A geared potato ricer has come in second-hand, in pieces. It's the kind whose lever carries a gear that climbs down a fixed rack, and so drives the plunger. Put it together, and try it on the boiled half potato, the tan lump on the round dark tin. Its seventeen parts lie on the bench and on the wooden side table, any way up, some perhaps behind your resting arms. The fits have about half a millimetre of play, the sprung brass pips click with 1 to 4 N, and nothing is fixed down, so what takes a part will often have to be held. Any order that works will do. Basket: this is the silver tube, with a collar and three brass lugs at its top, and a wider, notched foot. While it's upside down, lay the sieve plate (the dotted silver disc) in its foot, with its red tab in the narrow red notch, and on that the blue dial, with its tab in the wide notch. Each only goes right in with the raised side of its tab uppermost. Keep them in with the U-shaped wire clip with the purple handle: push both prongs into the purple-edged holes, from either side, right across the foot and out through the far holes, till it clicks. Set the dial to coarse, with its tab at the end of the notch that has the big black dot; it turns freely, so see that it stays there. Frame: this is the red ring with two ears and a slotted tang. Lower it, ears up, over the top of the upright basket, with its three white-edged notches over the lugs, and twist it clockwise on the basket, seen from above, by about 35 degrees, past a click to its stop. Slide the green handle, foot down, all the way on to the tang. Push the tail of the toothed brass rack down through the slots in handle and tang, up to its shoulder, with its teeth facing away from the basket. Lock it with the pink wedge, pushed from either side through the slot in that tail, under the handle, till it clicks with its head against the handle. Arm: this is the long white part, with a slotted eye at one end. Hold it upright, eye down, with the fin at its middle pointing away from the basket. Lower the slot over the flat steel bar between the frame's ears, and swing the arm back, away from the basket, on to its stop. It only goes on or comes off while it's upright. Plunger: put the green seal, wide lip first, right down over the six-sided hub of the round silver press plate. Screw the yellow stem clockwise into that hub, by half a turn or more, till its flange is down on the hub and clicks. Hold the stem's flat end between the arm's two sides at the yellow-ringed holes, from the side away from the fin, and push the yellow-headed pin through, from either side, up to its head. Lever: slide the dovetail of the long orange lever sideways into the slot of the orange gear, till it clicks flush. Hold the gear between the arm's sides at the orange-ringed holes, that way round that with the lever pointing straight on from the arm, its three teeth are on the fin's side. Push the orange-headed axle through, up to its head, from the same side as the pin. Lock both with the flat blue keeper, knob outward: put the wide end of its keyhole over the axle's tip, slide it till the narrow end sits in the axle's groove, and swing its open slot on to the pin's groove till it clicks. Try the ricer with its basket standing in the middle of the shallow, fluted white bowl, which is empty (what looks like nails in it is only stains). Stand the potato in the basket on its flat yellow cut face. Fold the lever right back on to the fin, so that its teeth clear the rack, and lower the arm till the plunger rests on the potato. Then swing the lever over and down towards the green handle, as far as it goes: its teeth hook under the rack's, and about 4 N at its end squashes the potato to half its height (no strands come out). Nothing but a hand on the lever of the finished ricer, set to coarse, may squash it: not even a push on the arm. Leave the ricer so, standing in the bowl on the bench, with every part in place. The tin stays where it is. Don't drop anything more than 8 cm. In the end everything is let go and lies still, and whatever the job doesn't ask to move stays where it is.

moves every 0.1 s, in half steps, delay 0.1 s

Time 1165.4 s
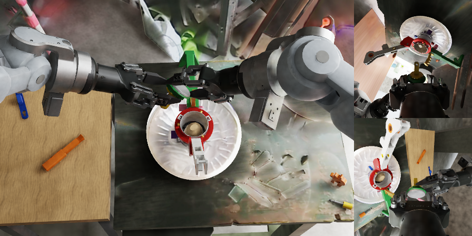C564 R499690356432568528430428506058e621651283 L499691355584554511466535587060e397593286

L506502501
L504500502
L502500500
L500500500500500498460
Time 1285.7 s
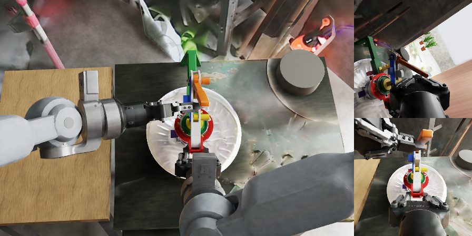C564 R509724340497569573600503500030e592635303 L515690351590532530542418461000e387618280

L501446546
L500454556
L498464569
L499470575
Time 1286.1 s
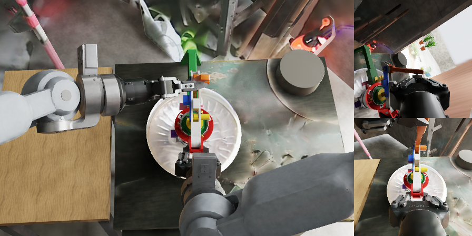C564 R509724340498569573600503500030e592635303 L515683360590532529542418462000e389615283

L497484579
L495494579
L493508577
L491516578
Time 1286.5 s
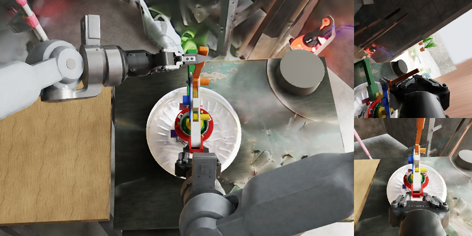C564 R509724340498569573600503500030e592635303 L516682373590531529541418461000e395616290

L490526574e536526536
L490532572e538528536
L490540568
L491544563
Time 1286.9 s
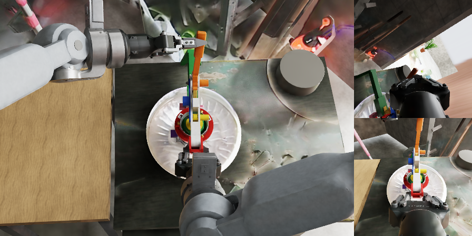C564 R509724340498569573600503500030e592635303 L516687386591531529541418461000e404621297

L488552556
L488556552
L487562544
L488566538
